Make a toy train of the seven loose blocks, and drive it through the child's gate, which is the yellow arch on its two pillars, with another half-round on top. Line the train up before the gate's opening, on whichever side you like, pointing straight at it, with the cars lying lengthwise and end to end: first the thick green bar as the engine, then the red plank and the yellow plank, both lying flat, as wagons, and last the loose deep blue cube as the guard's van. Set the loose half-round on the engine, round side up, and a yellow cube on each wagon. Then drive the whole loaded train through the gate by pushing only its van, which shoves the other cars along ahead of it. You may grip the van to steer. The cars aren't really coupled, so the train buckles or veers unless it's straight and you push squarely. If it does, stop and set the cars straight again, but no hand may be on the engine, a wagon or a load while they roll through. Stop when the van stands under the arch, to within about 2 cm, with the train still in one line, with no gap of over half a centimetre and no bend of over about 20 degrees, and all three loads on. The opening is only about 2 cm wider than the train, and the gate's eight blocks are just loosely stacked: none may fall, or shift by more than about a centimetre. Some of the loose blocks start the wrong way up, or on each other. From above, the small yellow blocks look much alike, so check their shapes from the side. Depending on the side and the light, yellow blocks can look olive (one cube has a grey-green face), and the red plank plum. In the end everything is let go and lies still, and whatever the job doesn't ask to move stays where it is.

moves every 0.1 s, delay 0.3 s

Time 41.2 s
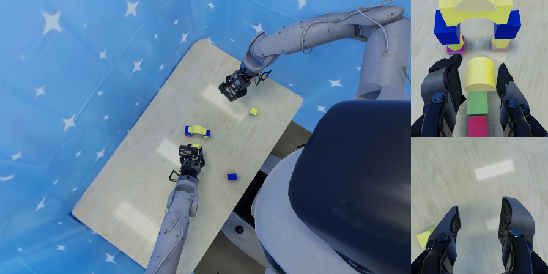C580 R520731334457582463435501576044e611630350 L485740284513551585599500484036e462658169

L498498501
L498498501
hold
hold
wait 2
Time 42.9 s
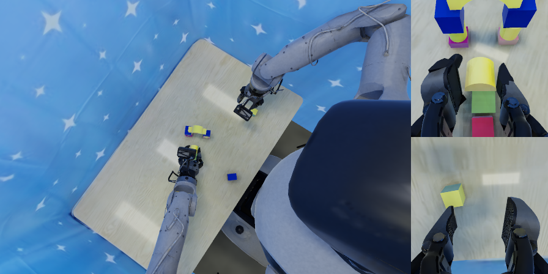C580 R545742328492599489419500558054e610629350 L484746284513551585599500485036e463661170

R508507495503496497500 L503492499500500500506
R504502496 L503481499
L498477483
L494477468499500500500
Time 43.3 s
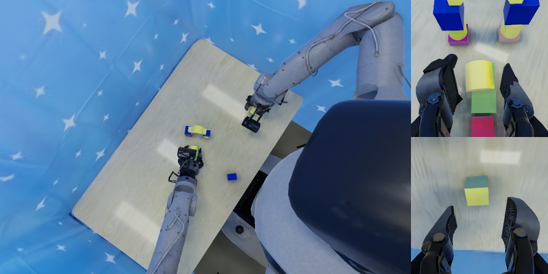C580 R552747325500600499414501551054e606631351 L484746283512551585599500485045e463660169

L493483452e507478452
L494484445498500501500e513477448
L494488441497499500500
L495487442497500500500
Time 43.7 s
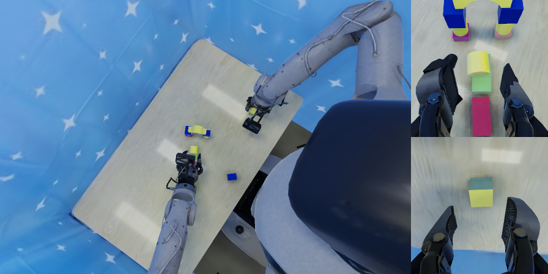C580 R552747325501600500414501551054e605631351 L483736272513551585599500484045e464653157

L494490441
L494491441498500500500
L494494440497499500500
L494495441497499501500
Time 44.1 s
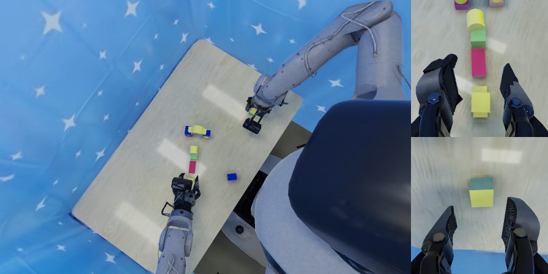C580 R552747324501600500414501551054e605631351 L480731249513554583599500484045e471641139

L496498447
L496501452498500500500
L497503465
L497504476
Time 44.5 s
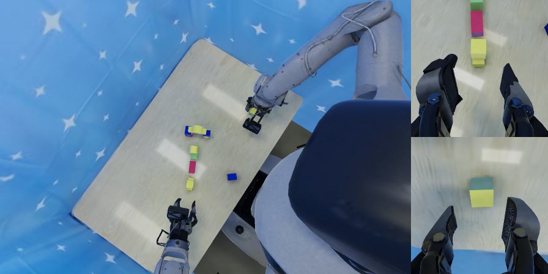C580 R552747324501600500414501551054e605631351 L477728226512556582599501484045e480631127

L501503489
L501503495
L502501498
L502501498
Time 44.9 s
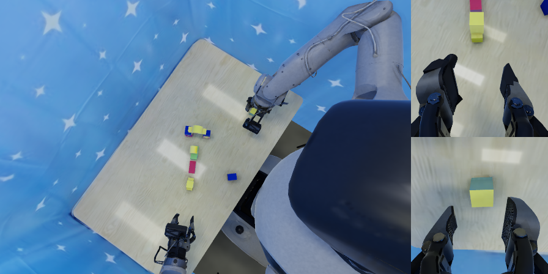C580 R552747324501600500414501551054e605631351 L475728216512557581599501484045e484627123

L502501499
hold
hold
hold
hold
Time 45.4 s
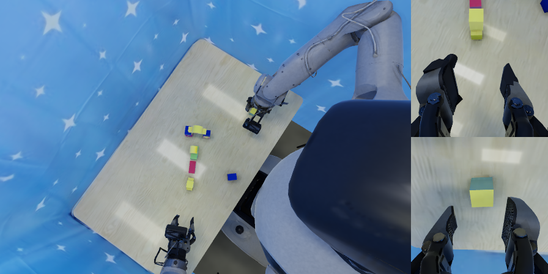C580 R552747324501600500414501551054e604631351 L476729215512558581599501484045e484626123

hold
R500508501
R499516501500499500500
R500520502
R500520502500498500500
R500517501
R501514500
R500509500500500500464
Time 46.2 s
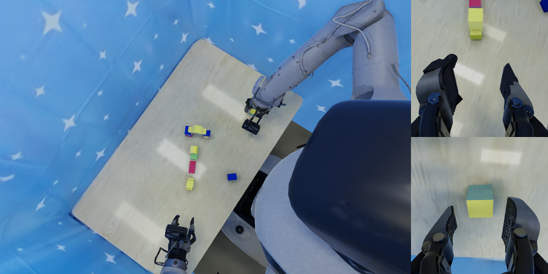C580 R552754325501600499413501549054e601633351 L476729215512558581599501484045e484626123

R500505501500500500464
R499502501500500501477
R500501501501500501489
R500490500500501500489
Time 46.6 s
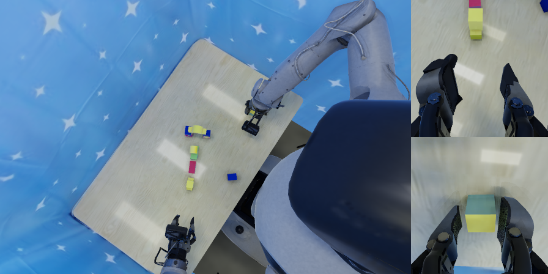C580 R552757325501600499413501549030e599635351 L476729216512558581599501484045e484626123

R500478499500500500489
R486465491500498501490
R476458481500496501490e498490500
R461460471500493502490e476493500
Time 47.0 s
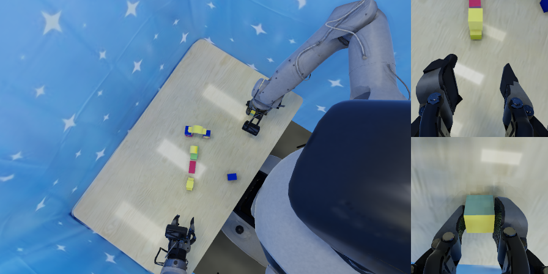C580 R552754324501600500412501548030e599634351 L476729216512558581599501484045e484626123

R455466463500493502490
R452473459501492501490
R451477458500492501490
R450482458500492501490e444504485
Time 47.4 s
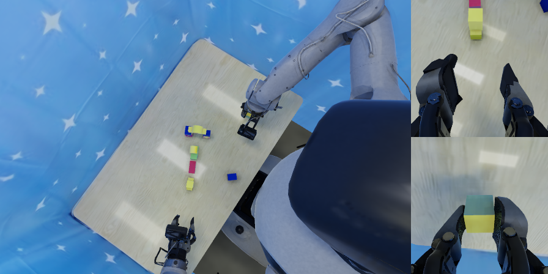C580 R540738314501600499410502543030e592630351 L476729216512558581599501484045e484626123

R450486457501492501490e446509480
R451492454500493501490
R450495454500493501490
R450500454500493500490
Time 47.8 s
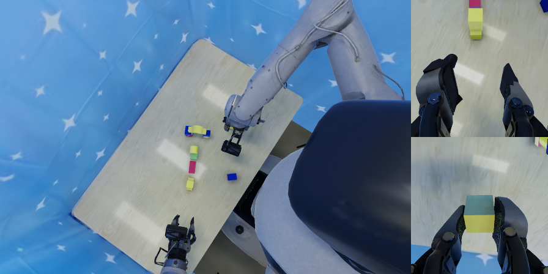C580 R520730298501600500406501534030e570629345 L476729216512558581599501484045e484626123

R450504454500493500490
R452513455500493501490e459524458
R454521456500493501490e464530455
R464530461499494500490
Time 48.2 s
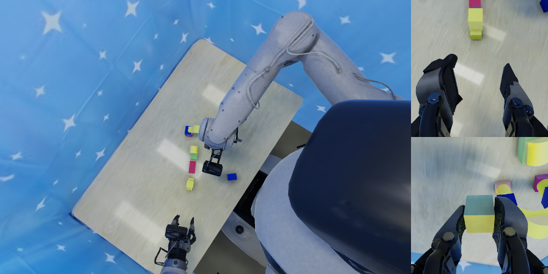C580 R500730280501600500403501525030e549634332 L476729216512558581599501484045e484626123

R470534468499495500490
R481530480500497499490
R490523489500498500490
R496512495
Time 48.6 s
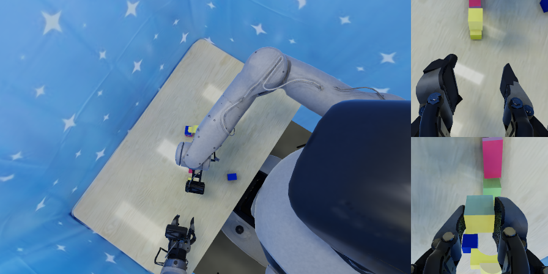C580 R484740266500600500401500515030e537643317 L476729216513558581599501484045e484626123

R499504499
hold
hold
hold
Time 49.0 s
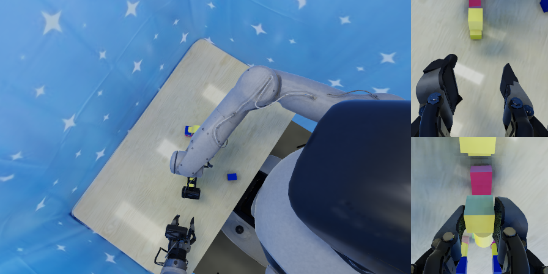C580 R481746263500600500401500513030e534648311 L476729216513558581599501484045e484626123

hold
R500509500
R500517500
R502516500
R502511500
R501507500
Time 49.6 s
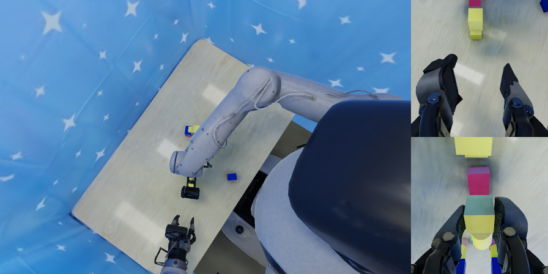C580 R481749263500600500401500514030e534649310 L476729216513558581599501484045e484626123

R501505500
R500503500500500499514
R500501500500500499510
R500500500500500500507
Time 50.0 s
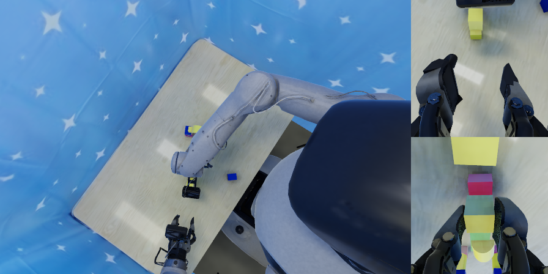C580 R481752263500600500401500514030e534651309 L476729216513558581599501484045e484626123

hold
hold
hold
R500488501
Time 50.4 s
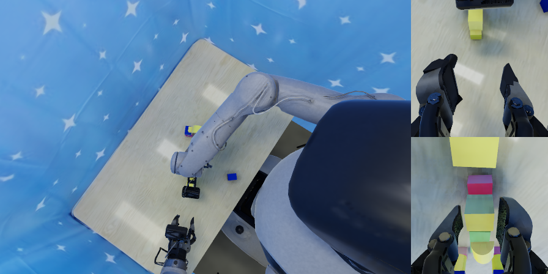C580 R481752263501600500401501513039e534651308 L476729216513558581599501484045e484626123

R500477501
R499471509500501501518e505490517
R500472519500501501518e509490522
R502483533500501500511
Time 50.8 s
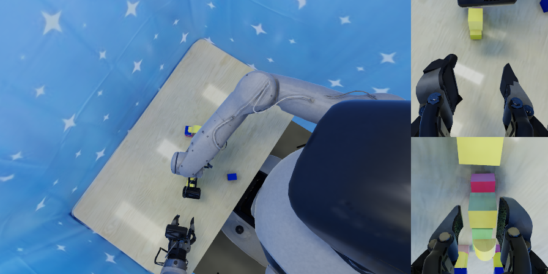C580 R482748263501600500401501513039e535649311 L476729216513558581599501484045e484626123

R503493543500502500500
R503498539
R503499530
R501499514
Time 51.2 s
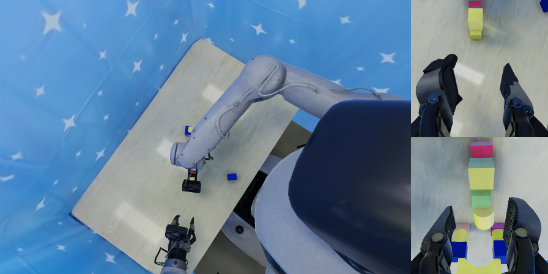C580 R483741274501600500401501514056e538646318 L476729216513558581599501484045e484626123

R500499506
hold
hold
R500508500
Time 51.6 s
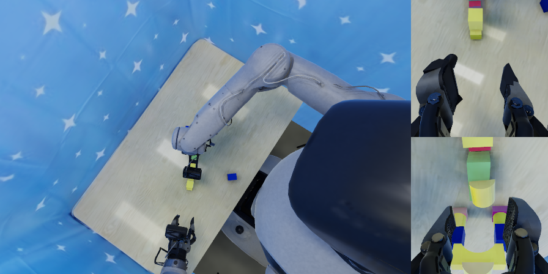C580 R484741281501600500401501516056e542645323 L476729216513558581599501484045e484626123

R500517501500501500500
R502522501
R502522500
R501517499
R501514499
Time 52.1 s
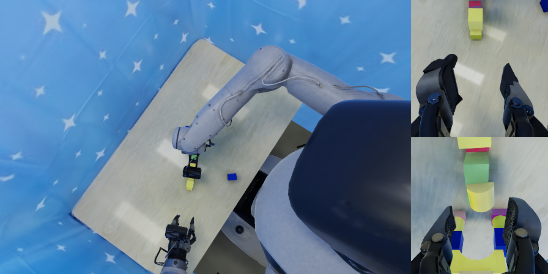C580 R483746282501600500401500516056e542647323 L476729216513558581599501484045e484626123

R501508498500500500486
R503504499500500500486
R502501499500500500484
R502501499500500500491
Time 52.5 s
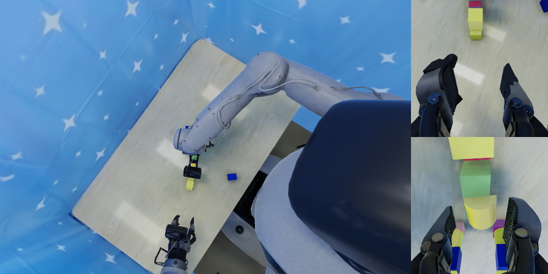C580 R484751282501600500401501517052e542650321 L476729216513558581599501484045e484626123

R501501500500500500493
hold
hold
hold
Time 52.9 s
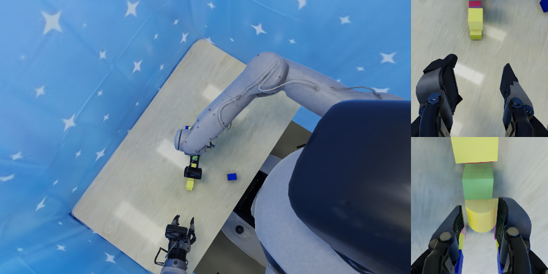C580 R484751282500600500401500517036e542650321 L476729216513558581599501484045e484626123

hold
hold
R501500500500500500516
R500500500500500500516
R500500500500500500510
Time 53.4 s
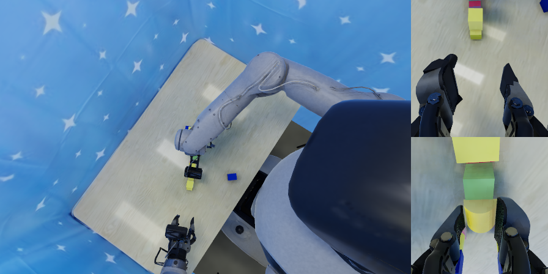C580 R484752282500600500401500517034e542651321 L476729216513558581599501484045e484626123

hold
hold
hold
hold
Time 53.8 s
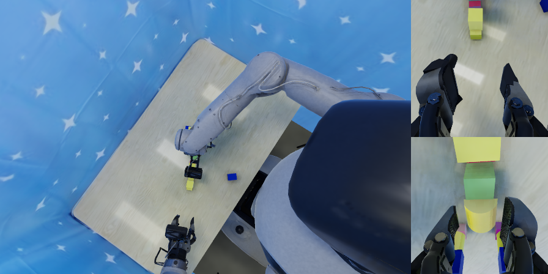C580 R484752282501600500401500517049e542650322 L476729216513558581599501484045e484626123

R500495499
R500490499
R499480500 L508503507499506500509
R498474502 L517505514498513500509
R497470502 L527505525499522501506
R498470502499501501500 L534507532499529502500
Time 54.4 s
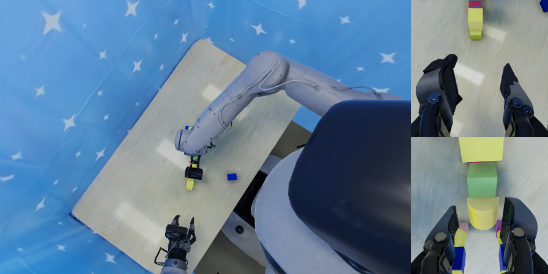C580 R485748281501600500401501516049e542648323 L478730216516558580598500481048e483628124

R499458505493507502500e516486522 L537507536499531502500
R500447510488512503500e527485533 L536506536500530502500
R502450530485514505500 L536507536500530502500
R506458546485515505500 L536509535499531502500
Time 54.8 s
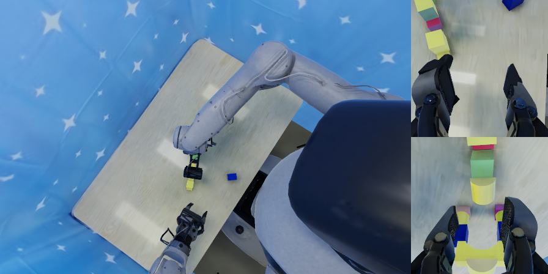C580 R485735281501600496402502520049e547643328 L493733227544561566584499445053e474636133

R511479560485516505500 L536509536500531502500e478534556
R511495564485516507500 L536510536500531502500e483533563
R515512566486517507500e564520523 L535512534501528502500
R516520564486517507500e558523514 L532513532501527502500
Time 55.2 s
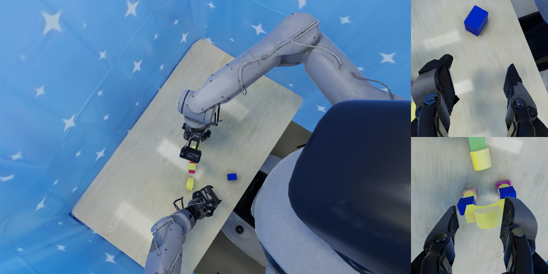C580 R487719295490596474407501538049e564640342 L510737239567563539551500414053e464647153

R515524556486515506500 L522512522500519501500
R513524551488514506500 L514509515500512501500e496498546
R510518537492511504500 L505506505499506501500e495489529
R508513526495507502500 L500502501
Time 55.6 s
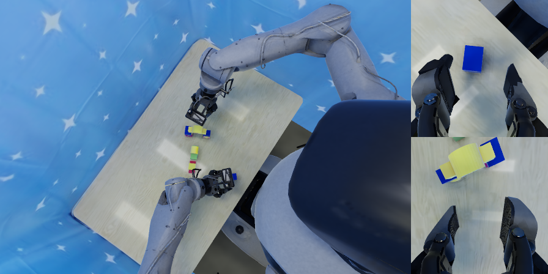C580 R493725319473587459417500556049e585645349 L524742251575564513516501401053e460656176

R503505511498503502500 L498501499
R501502505 Le498496503
Le498496503
hold
